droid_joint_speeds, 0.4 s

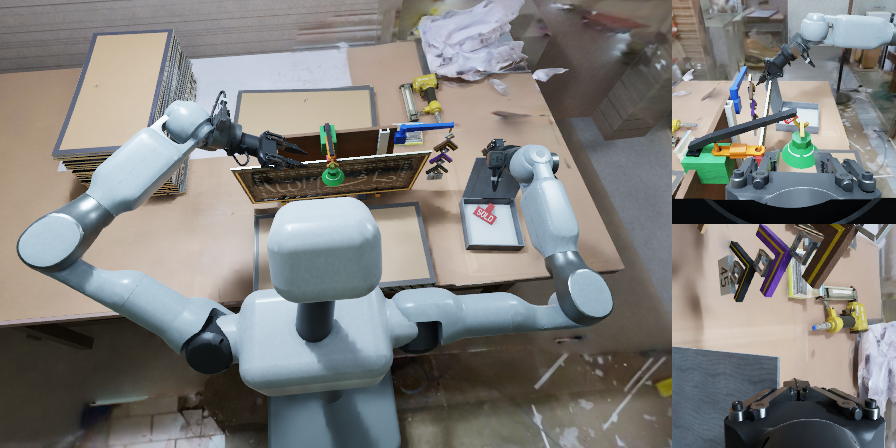R joints -24 -4 -4 89 4 -2 -50, 570 -579 209, 70 -2 -71, 71 -5 70, 0. L joints 99 44 -84 -97 -95 20 55, 428 1 425, 0 -86 -50, -100 0 0, 41. Camera -193 -37 1215, 47 -3 -88, -9 -100 -1

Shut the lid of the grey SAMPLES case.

[-0.30, -0.45, -0.09, 0.23, 0.38, 0.05, 0.47, 1.00, 0.00, 0.00, 0.00, 0.00, 0.00, 0.00, 0.00, 0.54]
